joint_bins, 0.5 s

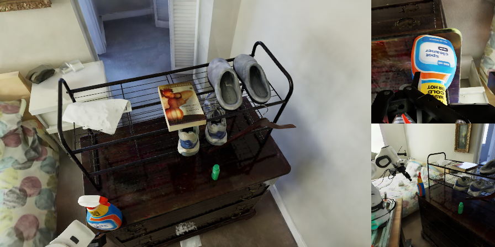R joints -1 -59 84 -164 79 144 -6, 229 328 200, 39 17 -91, -37 93 2, 88. Camera 145 3 997, 58 10 -81, 19 -98 1

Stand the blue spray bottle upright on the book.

128 126 128 128 129 126 128 255
